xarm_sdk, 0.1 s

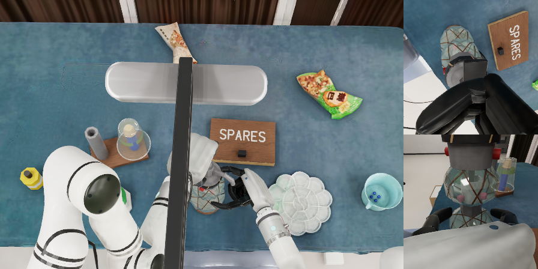R 363 -51 99, 7 96 -26, 100 -8 0, 66, tips -1 88 132, -12 145 148, -18 70 92, -34 75 80, -51 77 69. L 366 -29 252, 8 -31 -95, 91 -36 20, 47, tips 0 92 125, 16 133 147, 20 69 88, 37 74 78, 53 77 69. Camera 7 -18 1209, 42 0 -91, 0 -100 0
right.set_servo_cartesian([363.4, -51.4, 99.4, -179.9, -74.7, 85.4])
right.set_gripper_position(532)
right.move_thumb(-0.9, 88.0, 131.8)
right.move_index(-11.8, 144.6, 147.8)
right.move_middle(-17.9, 69.5, 92.4)
right.move_ring(-34.4, 74.7, 80.3)
right.move_little(-50.5, 77.0, 69.2)
left.set_servo_cartesian([365.7, -29.3, 251.7, 168.3, 15.0, 65.2])
left.set_gripper_position(386)
left.move_thumb(-0.1, 92.0, 125.4)
left.move_index(16.4, 133.3, 147.1)
left.move_middle(20.5, 68.8, 87.5)
left.move_ring(37.1, 73.7, 77.7)
left.move_little(53.1, 77.5, 69.0)

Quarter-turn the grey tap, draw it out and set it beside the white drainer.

right.set_servo_cartesian([364.9, -45.3, 97.8, -180.0, -74.6, 85.4])
right.set_gripper_position(509)
right.move_thumb(-0.9, 87.8, 131.9)
right.move_index(-11.8, 144.8, 147.7)
left.set_servo_cartesian([365.8, -31.2, 242.6, 168.4, 15.0, 65.3])
left.set_gripper_position(371)
left.move_thumb(-0.1, 91.9, 125.5)
left.move_index(16.4, 133.5, 147.1)
